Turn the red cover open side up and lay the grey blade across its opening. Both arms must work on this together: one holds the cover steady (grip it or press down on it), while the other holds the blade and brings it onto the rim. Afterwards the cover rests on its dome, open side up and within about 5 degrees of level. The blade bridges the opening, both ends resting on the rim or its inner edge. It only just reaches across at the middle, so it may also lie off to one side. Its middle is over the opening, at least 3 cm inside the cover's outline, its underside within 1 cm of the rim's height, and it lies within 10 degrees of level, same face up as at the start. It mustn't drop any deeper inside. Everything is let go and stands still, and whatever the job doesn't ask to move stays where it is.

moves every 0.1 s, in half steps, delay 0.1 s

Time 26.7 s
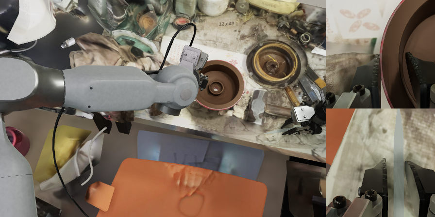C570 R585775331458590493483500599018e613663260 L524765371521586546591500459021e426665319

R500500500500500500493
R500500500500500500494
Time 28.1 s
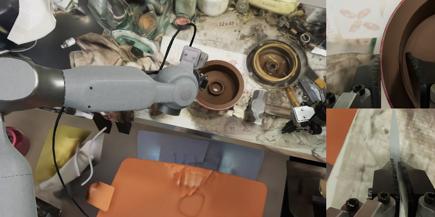C570 R585774331458590492483501599008e613662259 L524765371521586546591500459021e426665319

R498406501
R486410517502508501500
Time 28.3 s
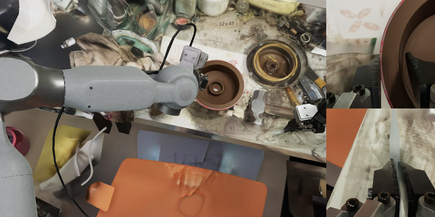C570 R585767330458590491483502599008e613659257 L524765371521586546591500459021e426665319

R471430529502518501500
R456462536500526500500
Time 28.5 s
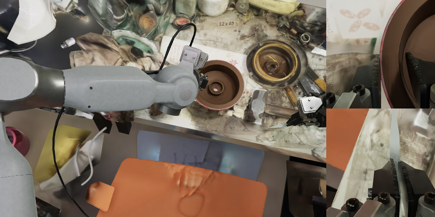C570 R584760332458590493486501599008e614656255 L524765371521586546591500459021e426665319

R447480547502530499500
R460492533502520499500
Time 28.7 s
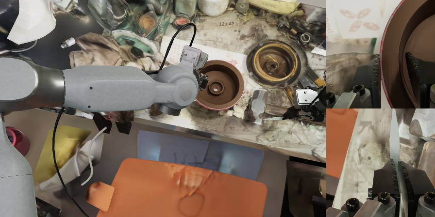C570 R579756336458591499499501600008e613654255 L524765371521586546591500459021e426665319

R458492533501520502500
R453492545501530502500
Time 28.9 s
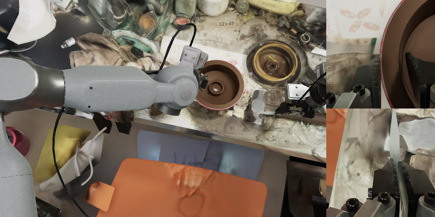C570 R575756340458591502507501600008e612653256 L524765371521586546591500459021e426665319

R460494533500520500500
R457494531500520500500
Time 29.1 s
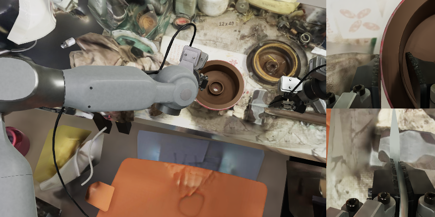C570 R571755344458590506518501598008e612652256 L524765371521586546591500459021e426665319

R451492546502530499500
R460492533502520499500
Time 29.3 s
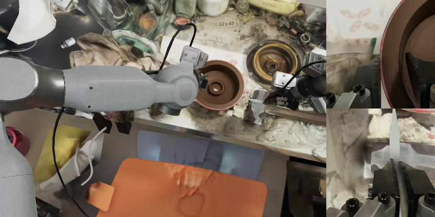C570 R567755348459591510527501596008e611652258 L524765371521586546591500459021e426665319

R457492531500520500500e498510509
R453492545500530500500e496512514
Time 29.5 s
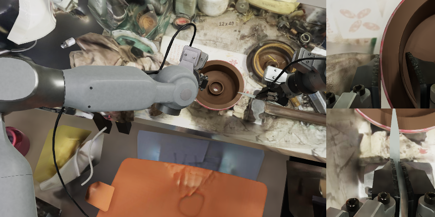C570 R563755351461591514535501594008e610652259 L524765371521586546591500459021e426665319

R453492532501520504500
R455496532501520502500
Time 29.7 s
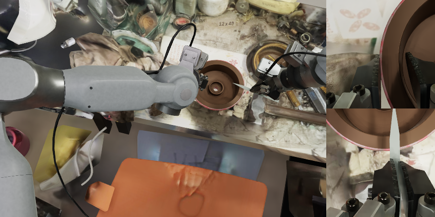C570 R560754355462591518543501590008e610653259 L524765371521586546591500459021e426665319

R454496543500530500500
R455496530500520500500
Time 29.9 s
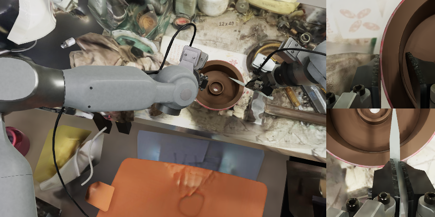C570 R556754359464591522553501585008e609653261 L524765371521586546591500459021e426665319

R463502523500514500500
R470508525500516500500e476486524
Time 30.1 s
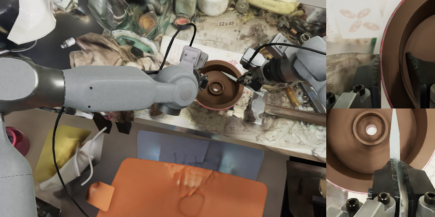C570 R551754362466591524559501581008e607653264 L524765371521586546591500459021e426665319

R467508524501514502500e470480525
R484504517501510498500
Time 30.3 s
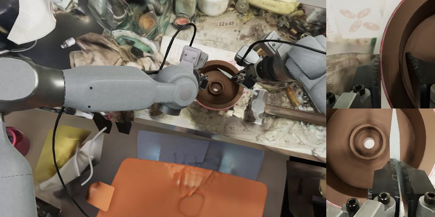C570 R548755365466591526563501577008e605653266 L524765371521586546591500459021e426665319

R491506513499508498500
R486508510500506500500
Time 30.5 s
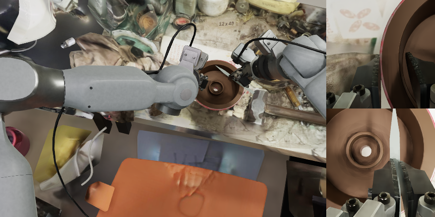C570 R547756366468591527566501575008e603652267 L524765371521586546591500459021e426665319

R487508512e473478516
R490508509501504502500e468470518
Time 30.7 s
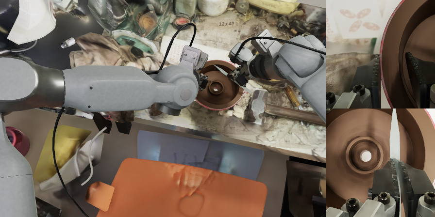C570 R545757367468591528567501574008e602651268 L524765371521586546591500459021e426665319

R499506511501506498500
R500506513501506498500
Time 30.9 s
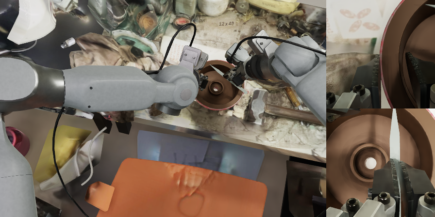C570 R544758368468591528568501573008e599649270 L524765371521586546591500459021e426665319

R491506511
R492506507e475480514
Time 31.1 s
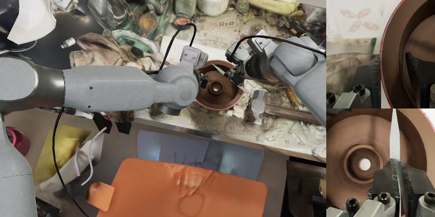C570 R544758369469591529570501572008e598648271 L524765371521586546591500459021e426665319

R497500505e478478509
R507496504
